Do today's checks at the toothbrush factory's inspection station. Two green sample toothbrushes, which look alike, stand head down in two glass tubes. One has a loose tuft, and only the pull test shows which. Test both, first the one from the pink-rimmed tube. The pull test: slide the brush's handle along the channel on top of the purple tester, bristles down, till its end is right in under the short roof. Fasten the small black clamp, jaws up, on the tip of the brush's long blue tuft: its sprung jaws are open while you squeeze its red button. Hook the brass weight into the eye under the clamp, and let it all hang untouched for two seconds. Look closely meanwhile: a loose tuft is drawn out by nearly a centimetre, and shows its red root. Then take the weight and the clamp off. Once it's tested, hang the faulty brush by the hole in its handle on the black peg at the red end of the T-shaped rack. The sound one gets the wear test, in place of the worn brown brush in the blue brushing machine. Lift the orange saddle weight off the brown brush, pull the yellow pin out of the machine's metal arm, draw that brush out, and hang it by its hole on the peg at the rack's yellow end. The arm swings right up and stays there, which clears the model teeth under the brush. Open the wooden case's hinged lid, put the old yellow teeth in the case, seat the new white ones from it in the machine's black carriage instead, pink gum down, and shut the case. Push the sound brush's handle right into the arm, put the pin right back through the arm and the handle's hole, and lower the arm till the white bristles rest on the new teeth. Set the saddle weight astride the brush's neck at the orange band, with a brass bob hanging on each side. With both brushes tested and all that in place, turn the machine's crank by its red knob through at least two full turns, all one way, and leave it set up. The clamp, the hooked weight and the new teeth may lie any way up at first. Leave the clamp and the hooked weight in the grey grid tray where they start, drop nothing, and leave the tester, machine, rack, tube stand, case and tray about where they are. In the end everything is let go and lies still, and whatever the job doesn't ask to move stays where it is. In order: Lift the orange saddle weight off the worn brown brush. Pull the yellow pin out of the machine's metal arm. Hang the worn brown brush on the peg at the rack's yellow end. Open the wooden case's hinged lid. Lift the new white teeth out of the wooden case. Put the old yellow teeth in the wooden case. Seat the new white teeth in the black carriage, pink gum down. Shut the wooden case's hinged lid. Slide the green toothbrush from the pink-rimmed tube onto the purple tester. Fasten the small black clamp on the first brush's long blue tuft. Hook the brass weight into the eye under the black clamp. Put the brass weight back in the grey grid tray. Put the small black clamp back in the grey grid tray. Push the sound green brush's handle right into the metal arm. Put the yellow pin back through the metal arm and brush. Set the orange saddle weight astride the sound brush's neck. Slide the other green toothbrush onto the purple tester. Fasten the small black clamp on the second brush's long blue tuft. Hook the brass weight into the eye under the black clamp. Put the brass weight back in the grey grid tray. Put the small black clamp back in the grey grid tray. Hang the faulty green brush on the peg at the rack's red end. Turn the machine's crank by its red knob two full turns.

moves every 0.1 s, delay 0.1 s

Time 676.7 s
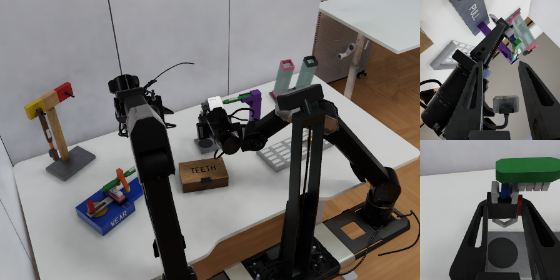C540 R489697520464519591593500537031 L467683497552559562485435574035

hold
R500500500500500499514
hold
R500500500500500500494
